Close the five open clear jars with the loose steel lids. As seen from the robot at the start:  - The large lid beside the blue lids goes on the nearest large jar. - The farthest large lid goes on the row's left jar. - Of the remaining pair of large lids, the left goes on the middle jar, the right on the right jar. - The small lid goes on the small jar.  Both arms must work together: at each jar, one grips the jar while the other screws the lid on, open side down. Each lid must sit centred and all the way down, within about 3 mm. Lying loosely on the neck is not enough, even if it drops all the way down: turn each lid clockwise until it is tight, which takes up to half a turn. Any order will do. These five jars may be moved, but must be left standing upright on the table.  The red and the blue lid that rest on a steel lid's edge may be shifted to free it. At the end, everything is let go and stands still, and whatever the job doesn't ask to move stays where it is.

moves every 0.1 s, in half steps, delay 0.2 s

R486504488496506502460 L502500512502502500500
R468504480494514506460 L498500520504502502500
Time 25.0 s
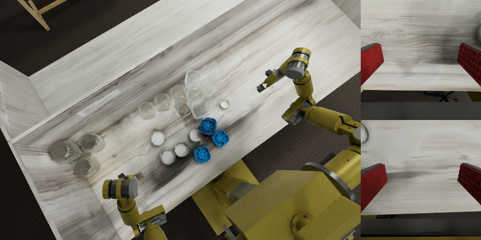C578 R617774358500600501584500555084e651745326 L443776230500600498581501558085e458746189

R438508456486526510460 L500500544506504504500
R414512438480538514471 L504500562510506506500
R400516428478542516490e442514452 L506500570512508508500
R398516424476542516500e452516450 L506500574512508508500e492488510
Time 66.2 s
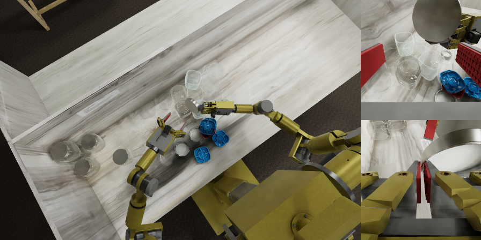C578 R515757323401487498512402516004e665770281 L502747310551539577584495447082e453749176

L538472536514510492500
L530488528508506496500
L518500520
L508500510
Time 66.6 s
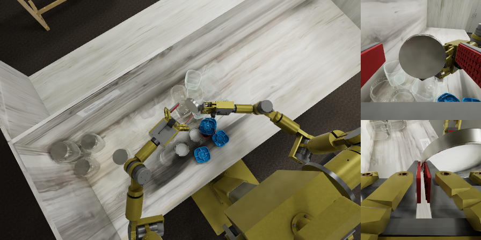C578 R515757323401487498513402516004e665770282 L512737318564520574576500435082e455748182

L502500502
L500500500
hold
L506498506
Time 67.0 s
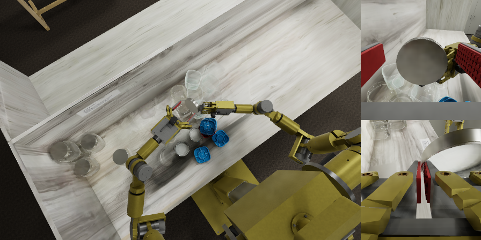C578 R515757323401487498512402516004e665770282 L513737319564519574575500434082e456748184

L512498512498502502500
L522502522496504502500
L528502532496506502500
L528508528
L522514522
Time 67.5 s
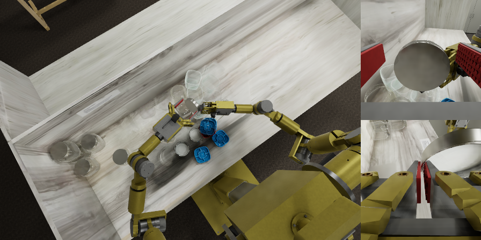C578 R515757323401487498513402516004e665770282 L516738323565521572574499433082e457747188

L510522510
L502524500
L498518496
L498512498
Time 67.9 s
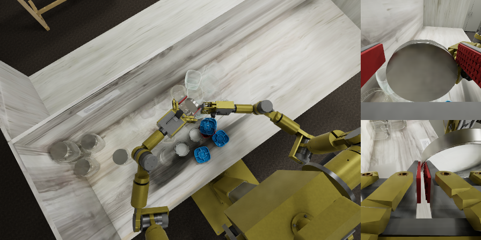C578 R515757323401487498512402516004e665770282 L520742326567522571573499432082e460746192

L498506500
hold
L500500500500500500484
L500500500500500500484
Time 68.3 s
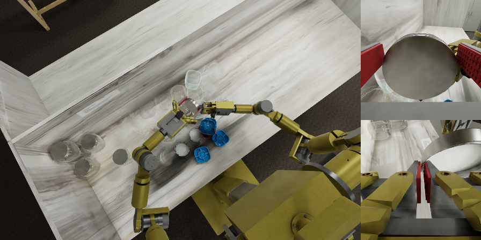C578 R515758323401488498512402516004e665770282 L520743326567522571573499432082e460747191

L500500500500500500486
L500500500500500500487
L500500500500500500487
hold
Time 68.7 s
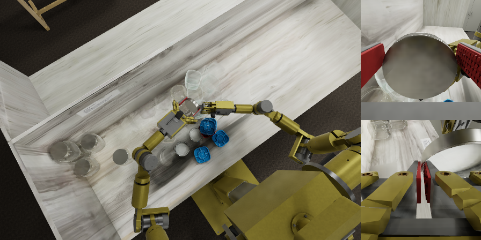C578 R515758323401487498512402516004e665770282 L520743326567522571573499432081e460747191

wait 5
R500500500500500500527
R500500500500500500527
R500500500500500500523
R500500500500500500507
hold
hold
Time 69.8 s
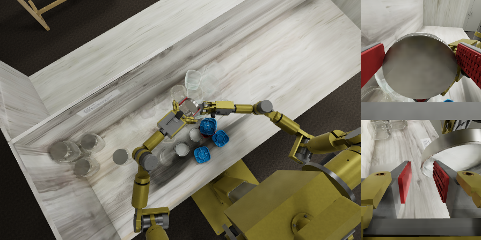C578 R515758323401487498512402516028e666770282 L520743326567522571573499432081e460747191

hold
R512502500 L494498492
R522502500 L486494486
R542516500 L474496474494492498490
R560530502 L464498462488486496490
R582558504 L464516460472468494490
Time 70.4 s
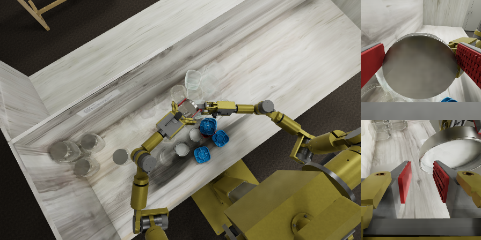C578 R520759323401487498512402516028e669771280 L517743323565523572575497434081e459748188

R596580504 L468530466454450490490
R568548490524496492540 L476532464450442490490
R534512474550492486540 L472528466448440490490e566526540
R490476460566488482540 L474524466450442488490
